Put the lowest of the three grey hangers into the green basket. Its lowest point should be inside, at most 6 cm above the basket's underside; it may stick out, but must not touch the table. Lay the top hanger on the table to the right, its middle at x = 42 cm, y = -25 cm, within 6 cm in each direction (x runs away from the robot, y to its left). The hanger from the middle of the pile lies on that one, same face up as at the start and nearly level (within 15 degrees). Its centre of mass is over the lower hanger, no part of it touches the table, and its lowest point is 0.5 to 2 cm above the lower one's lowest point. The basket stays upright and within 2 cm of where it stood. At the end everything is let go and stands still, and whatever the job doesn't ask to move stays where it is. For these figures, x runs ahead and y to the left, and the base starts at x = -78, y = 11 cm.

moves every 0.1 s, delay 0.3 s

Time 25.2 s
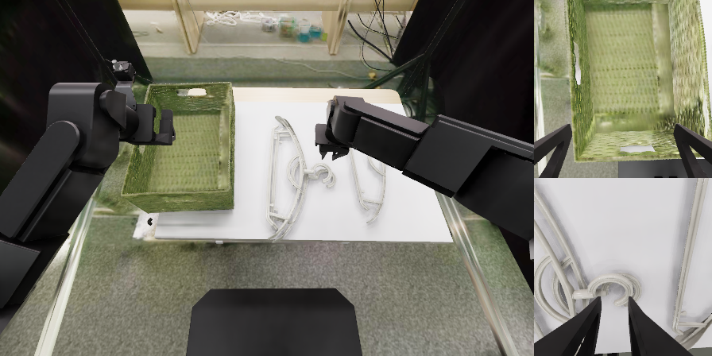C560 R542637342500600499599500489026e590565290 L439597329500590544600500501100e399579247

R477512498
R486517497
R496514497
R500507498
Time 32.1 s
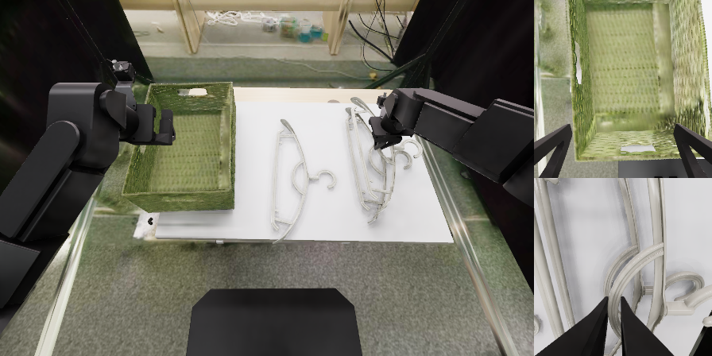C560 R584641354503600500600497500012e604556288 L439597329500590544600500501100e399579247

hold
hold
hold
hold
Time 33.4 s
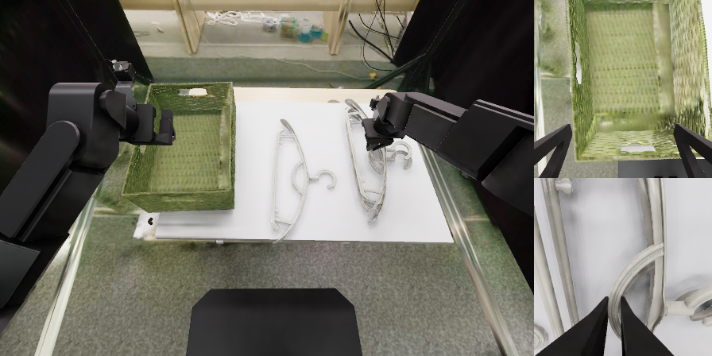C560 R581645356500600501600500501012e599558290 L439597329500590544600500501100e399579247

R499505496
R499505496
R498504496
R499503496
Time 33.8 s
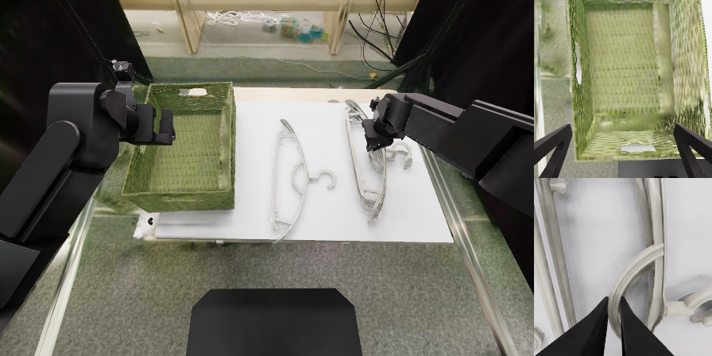C560 R582646356500600501600500500012e598558290 L439597329500590544600500501100e399579247

R500502497
R500502498
R500502498
R500501498
R500501498
R500501498
R500501498
R500501499
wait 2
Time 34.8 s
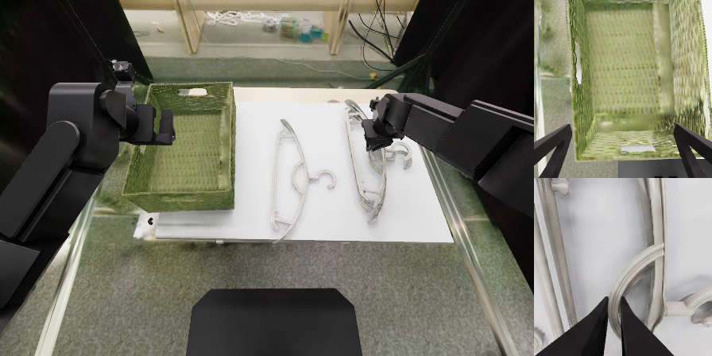C560 R581646356500600501600500501011e598558291 L439597329500590544600500501100e399579247

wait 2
R501501500500500499515 L511500501498500500460
R501501499500500500515 L521501502497501500460
R501494499500500500514 L536499504496503501460
R501488499 L542500504494502501461e498458557
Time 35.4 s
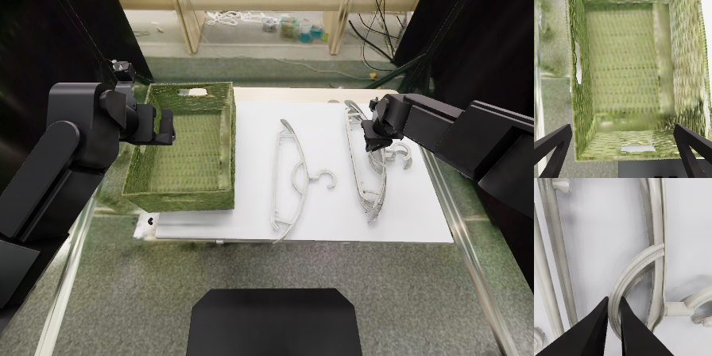C560 R581646356500600501600500501012e598558290 L440598329500590543600500501093e399578249

R501477499 L552501506493505504477e511454569
R507470500 L559503507493505503492
R512458500507500499500 L565511506491504502500
R511450499511501499500 L572516503490504500500e554484555
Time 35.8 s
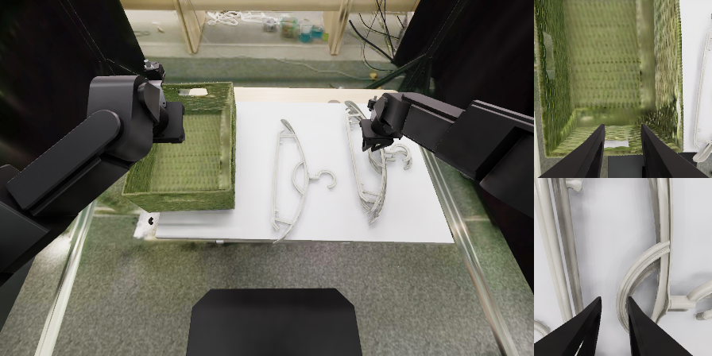C560 R579644355500600500600500501025e600558290 L455598330501593537600498501030e400569265

R510445496514500501500 L566519505491504502500
R510446495515500501500 L561518508492503502500
R508457492512500500500 L560528506491501501500
R508468489509499500500 L559534503490501502500e562503521
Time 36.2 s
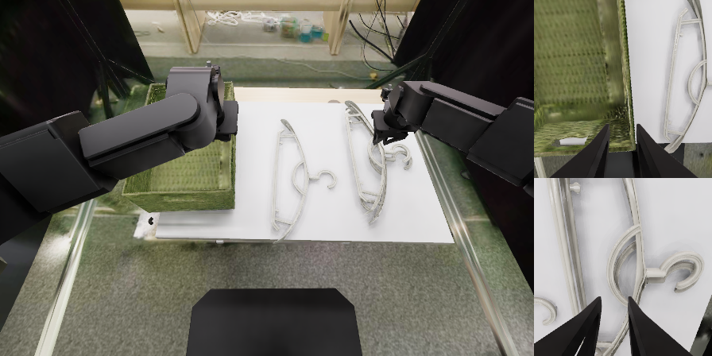C560 R583631353501600507600499497025e611554284 L479602331501597525600500496026e415559287

R504482494505499500500 L554540504489501502500e560504515
R504491498 L548541507492502503500
R503496501 L540547506491499501500
R504496502 L533555501489498501500
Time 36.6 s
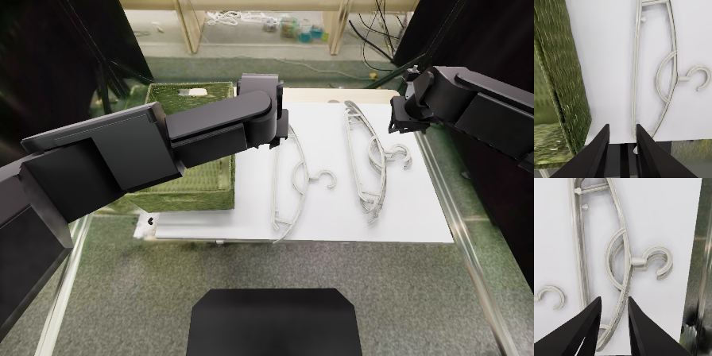C560 R586617350500598520600500496025e622549277 L503612333502599513600499493026e437561296

R504496502 L519555497491498502500e539511494
R504496502 L509546499495497502500e529507495
R503496501 L500533502499499503500
R503497501 L501528499
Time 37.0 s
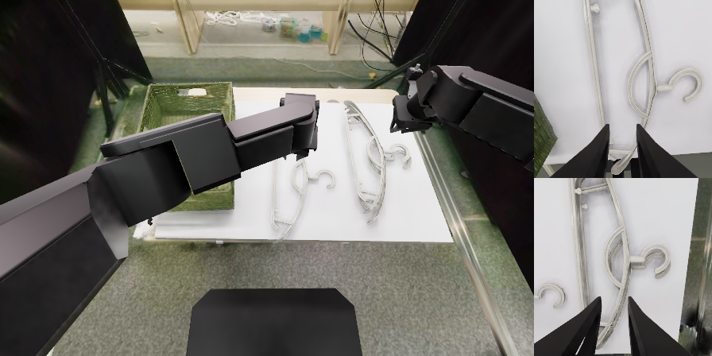C560 R586616350500598521600500496025e623549276 L519630335502600503599499489026e456566296

R503498500 L503518495
R503499501 L503507495
R502499501 L504500498
L505499498
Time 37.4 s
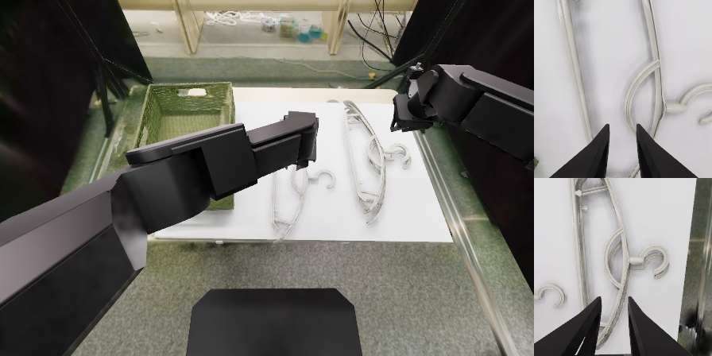C560 R586616350501598521600500496025e623549276 L520642336499600502600501490026e463568294

L505500498
L505499498
L504500498
L502500499
hold
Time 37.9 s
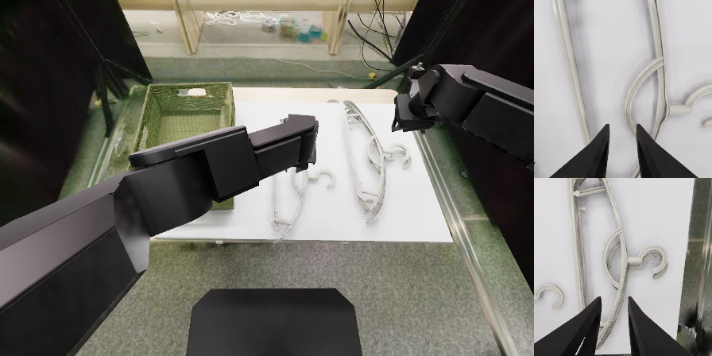C560 R587615350501598522600500496025e623548275 L520643335499600501600501491026e464569294

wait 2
L501510500500499500500
L502519500500498500500
L500522497
L498519496
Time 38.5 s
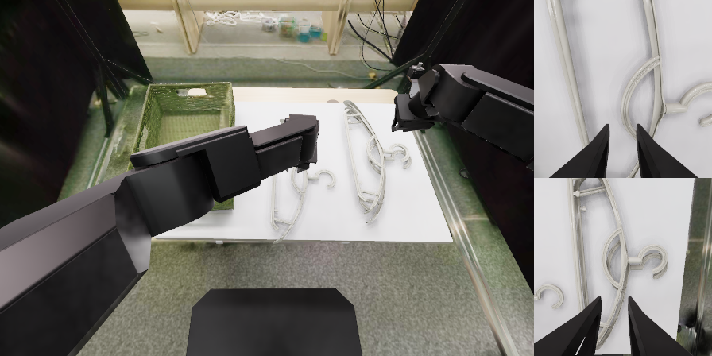C560 R587615350501598522600500496025e623548275 L521643336500600501600500491026e465569294

L496513499
L498510500
L500506499
L500503498
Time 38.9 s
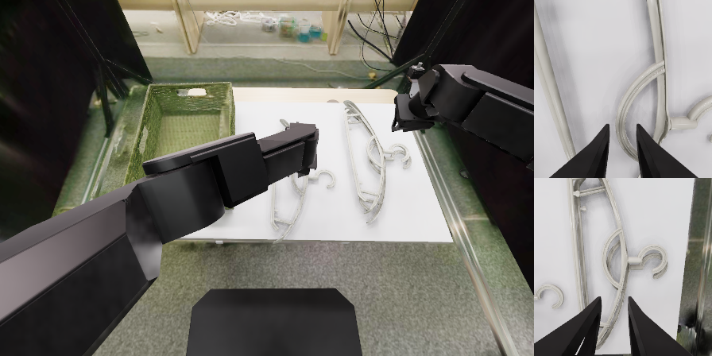C560 R587615350501598522600500496025e623548275 L521650335500600501600500492026e468571292

hold
hold
hold
hold
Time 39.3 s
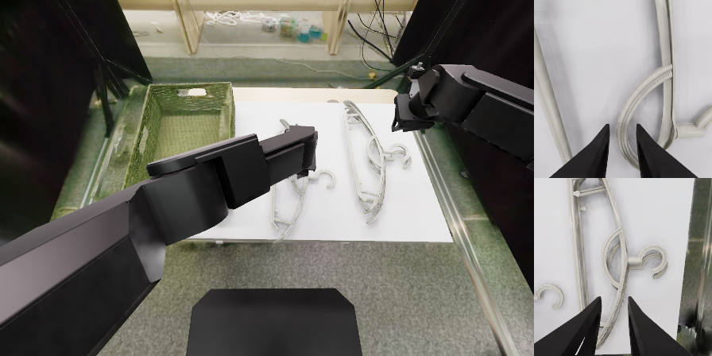C560 R587615350501598522600500496025e623548275 L521651335499600501600501492026e470571292

L500500500500499500475
L499500500500499500475
L500500500500500500487
L500500500500500500490
L500500500500500500490
L499500500500500500490
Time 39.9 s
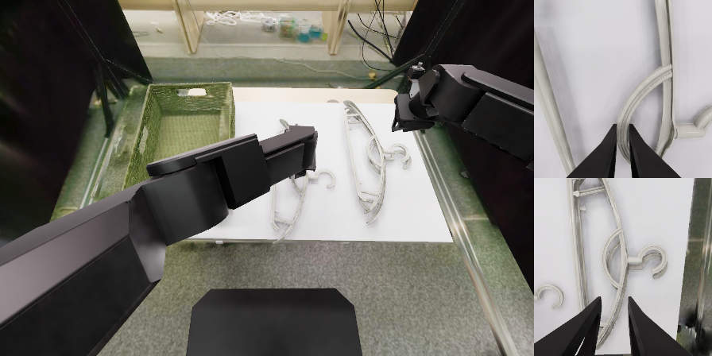C560 R587616350501598522600500496025e623548275 L521651335500600500600500493012e470571292

L499492500
L500483500
L501469502
L498460506503502500490
L497469512504502500490
L499482512505503500490
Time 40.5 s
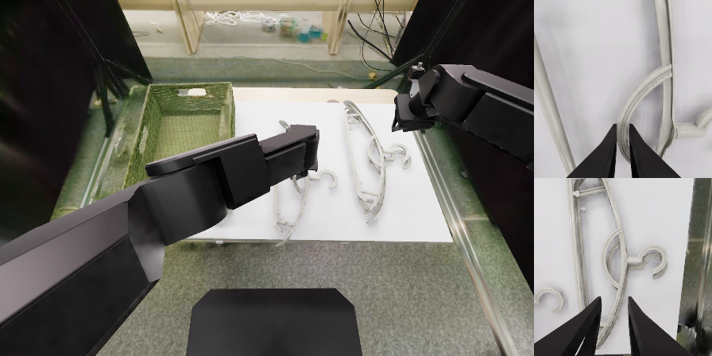C560 R587616350501598522600500496025e623548275 L522649333500600497600500495012e469571292

L498495505502501501490
L497498503
L496499504
L497498504
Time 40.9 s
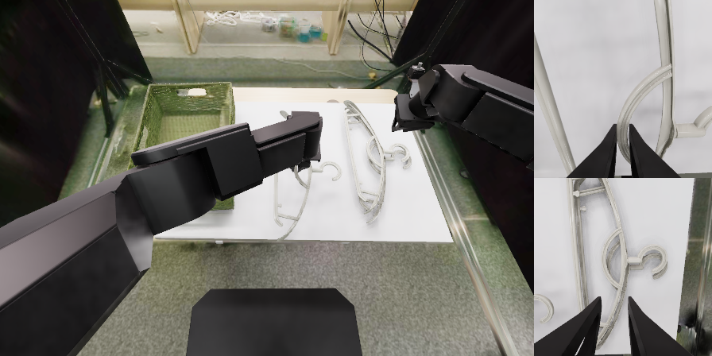C560 R587616350501598522600500496025e623548275 L522640334501600498600499494012e465568294

L496499503
L497499502
L497499503
L498499502
L499498502
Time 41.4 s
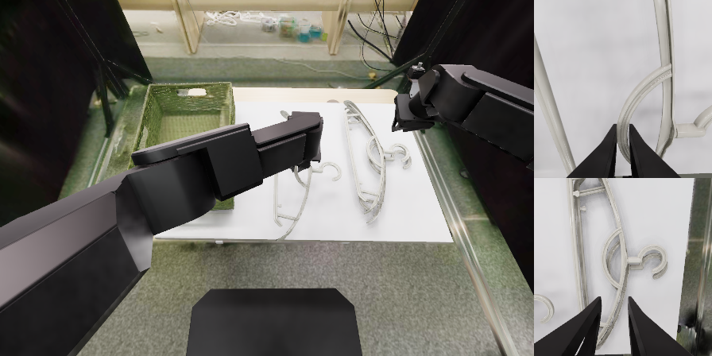C560 R587616350501598522600500496025e623548275 L522640334500600499600500494012e465568294

L499498502
L500498501
hold
hold
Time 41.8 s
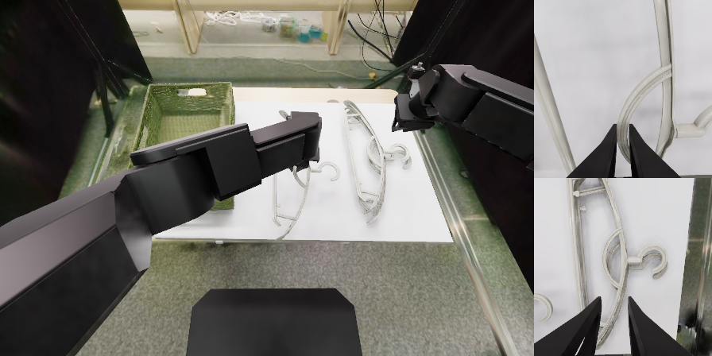C560 R587616350501598522600500496025e623548275 L521640334500600499600500494012e465568294

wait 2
L498488502
L496476503
L489461510
L483453513
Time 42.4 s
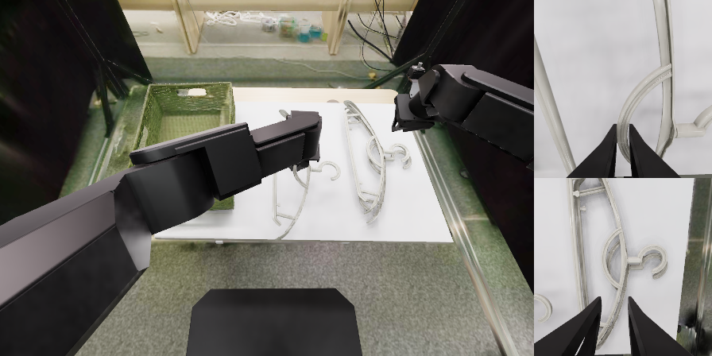C560 R587616350501598522600500496025e623548275 L521639334500600499600500494012e464567295

L470453518
L462455521e459461517
L452462522504500502490e457459514
L447464526507500505490
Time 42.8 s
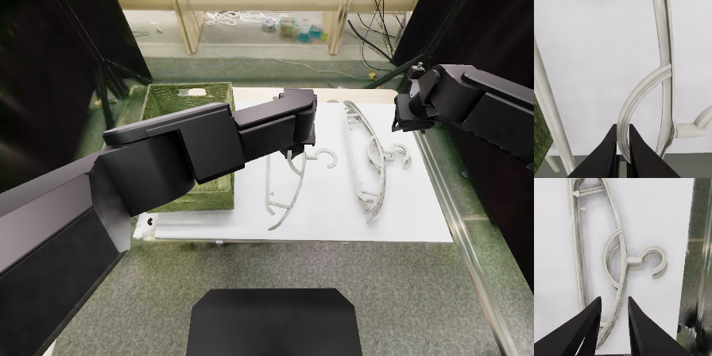C560 R587616350501598522600500496025e623548275 L515625338499600498600501494012e456560299

L447473523507498506490
L446481520506497507490
L443486520506498508490e469471500
L441485524507497508490e470470499
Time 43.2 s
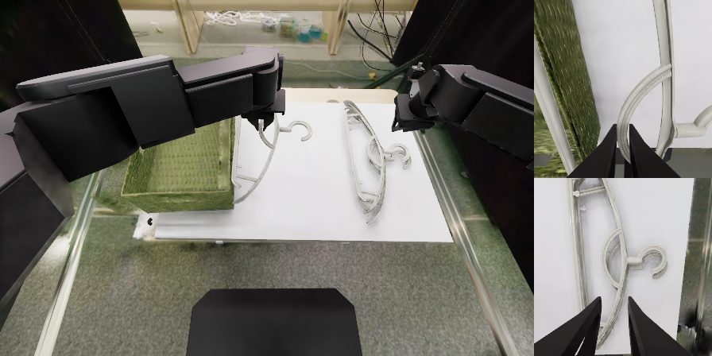C560 R587616350501598522600500496025e623548275 L496610348495600505600505496012e440546304

L438486525507496508490
L439492524508496507490
L437503520507496508490
L434507521506495509490
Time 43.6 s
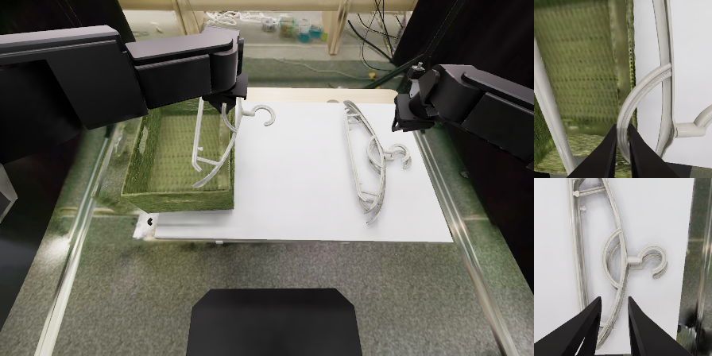C560 R587616350501598522600500496025e623548275 L473604356484598514599516500012e427536303

L436518518506494508490
L437529516506494508490
L455550502504494508490
L470564492504493508490
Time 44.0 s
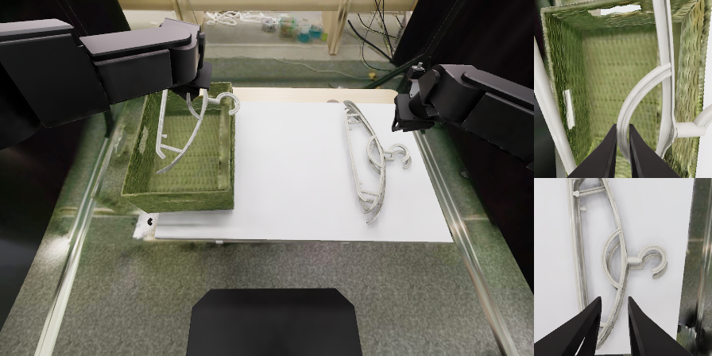C560 R587616350501598522600500496025e623548275 L450602366474593525597526505012e418534299

L491562486502496505490
L506552486501498503490
L511535492
L509526496
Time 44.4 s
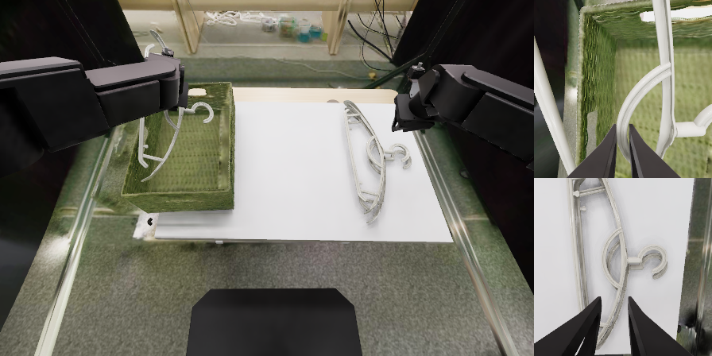C560 R587616350501598522600500496025e623548275 L433615369462587532593535513012e416541296

L505521496
L505520495
L506515494
L506509496
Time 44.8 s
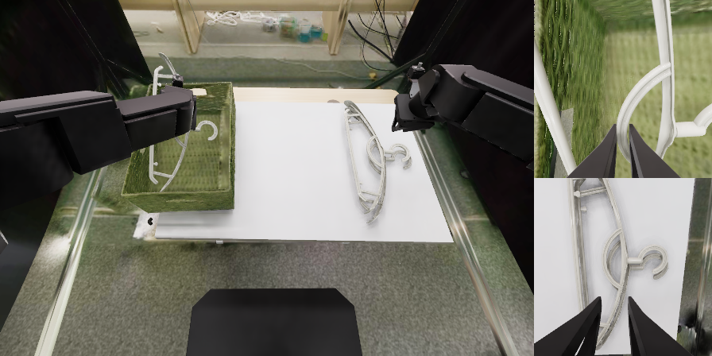C560 R587616350501598522600500496025e623548275 L433631365459585534591538515012e421551295

L506505498
L506505499
L507505499
L507505499
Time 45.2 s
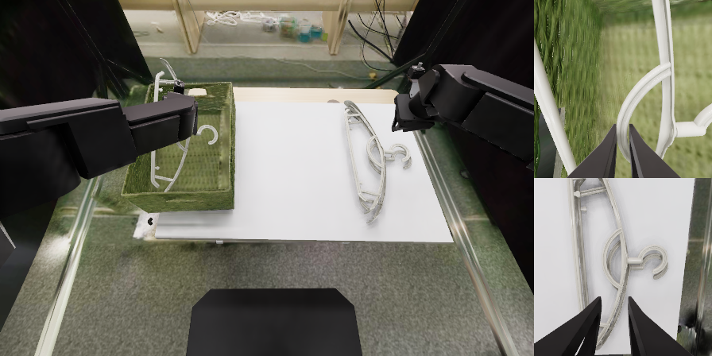C560 R587616350501598522600500496025e623548275 L433634364459585533591539515012e422553295

L506504498
L503503497
L500502498
L500502499
L500502499
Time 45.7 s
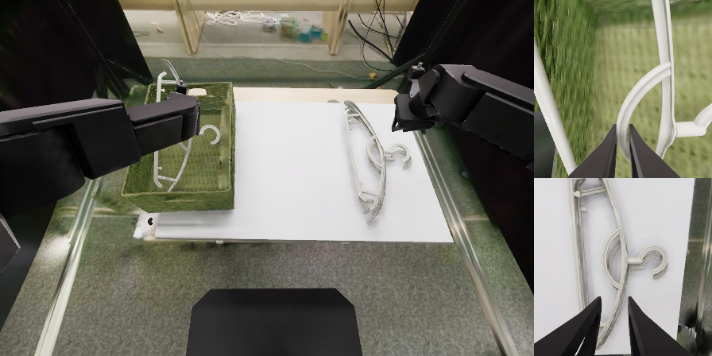C560 R587616350501598522600500496025e623548275 L435635364459585533591538515012e423554295

L500502498
L500501498
L501501498
L501502499
L500502499
hold
L500501499500500500516
L500501499500500500516
L501500499499500500514
L500496503
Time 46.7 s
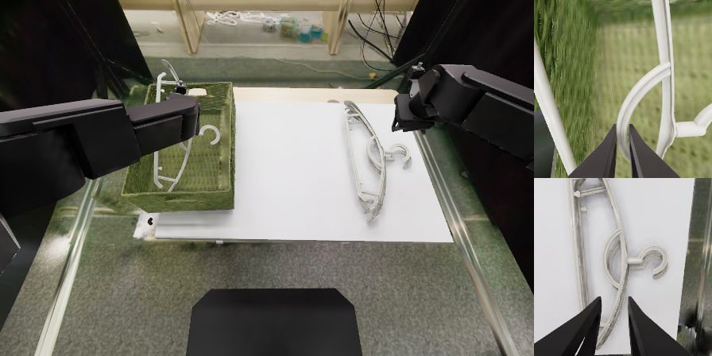C560 R587616350501598522600500496025e623548275 L435635364459585533591538516012e423554295

L500494505
L500495504
L500495504
L503490501
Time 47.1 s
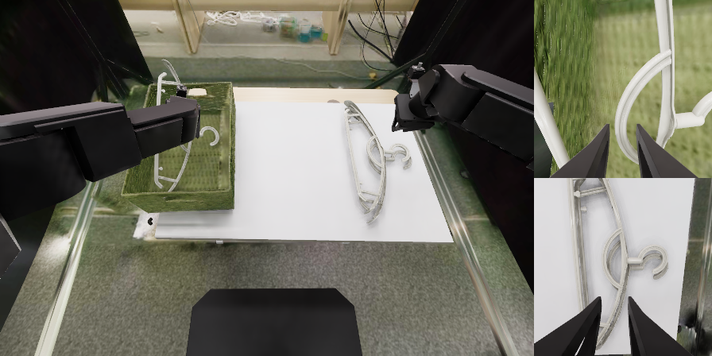C560 R587616350501598522600500496025e623548275 L435636363459586531591538515026e423555294

L505485497
L508477495
L507471493
L502459492502504496500
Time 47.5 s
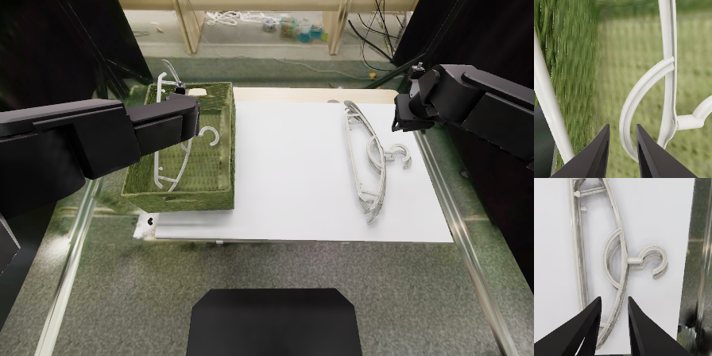C560 R587616350501598522600500496025e623548275 L435634363459586531591538517026e422553295

L503451491503506491500
L502446490503507488500
L503445491503507487500
L503453492502506489500
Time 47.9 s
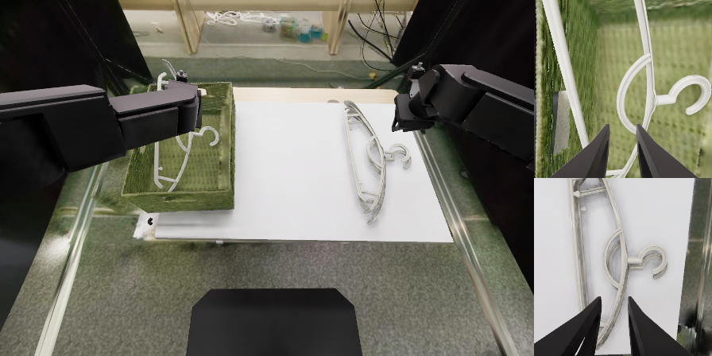C560 R587616350501598522600500496025e623548275 L440623360464588532593534514026e417547294

L501461494502504491500e474489483
L500479496501502495500e486498489
L497492498
L495504495
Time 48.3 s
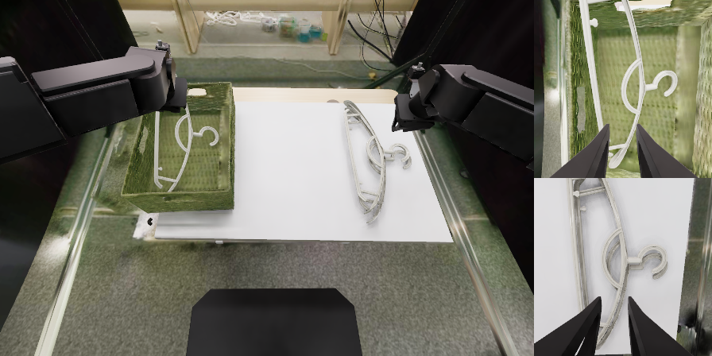C560 R587616350501598522600500496025e623548275 L441604358480591536598518508026e404538289

L495504495
L495504496
L495504496
L495503497
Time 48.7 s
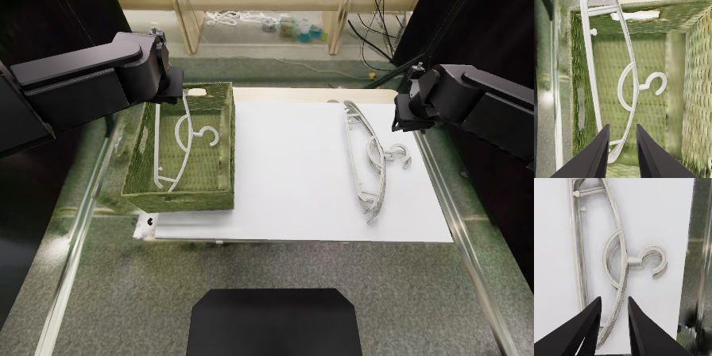C560 R587616350501598522600500496025e623548275 L442600358484592537599514507026e401538287

L496500498
hold
hold
hold
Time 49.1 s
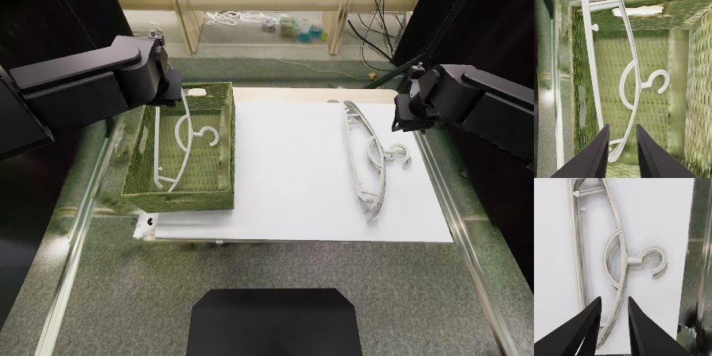C560 R587616350501598522600500496025e623548275 L441601357484592536599515507026e401538287

hold
hold
hold
hold
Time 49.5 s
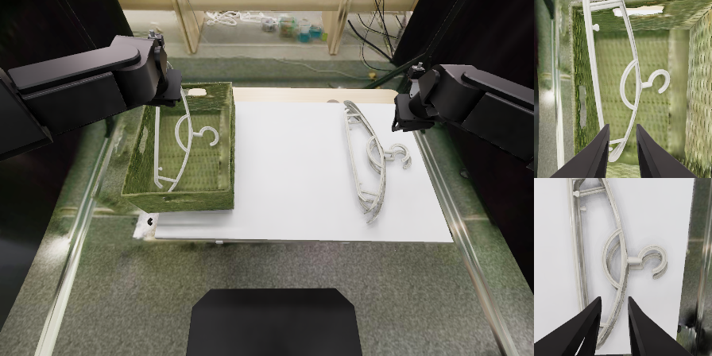C560 R587616350501598522600500496025e623548275 L441601357484592537599515506026e400538287

hold
hold
hold
hold
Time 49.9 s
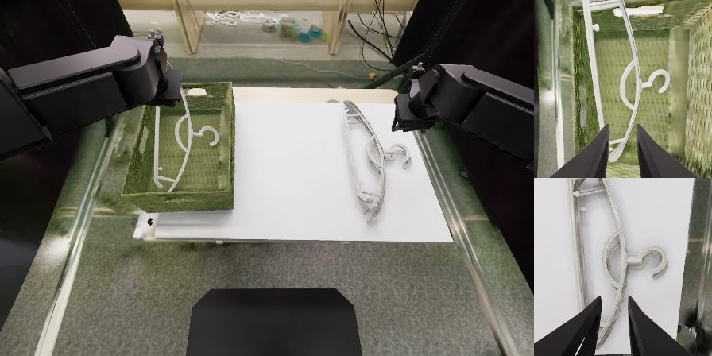C560 R587616350501598522600500496025e623548275 L441601357484592537599515506026e400538287

hold
hold
hold
hold
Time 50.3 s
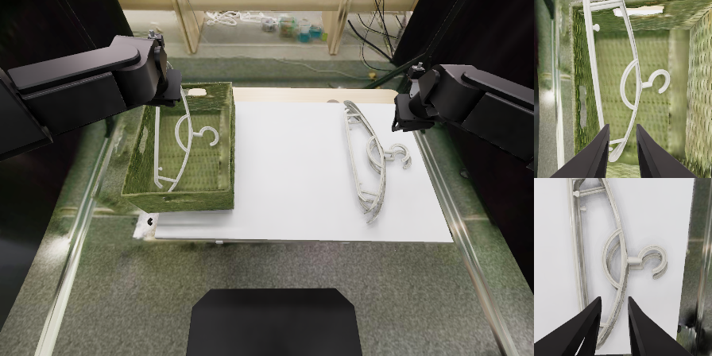C560 R587616350501598522600500496025e623548275 L441601357484592537599515507026e400538287

done
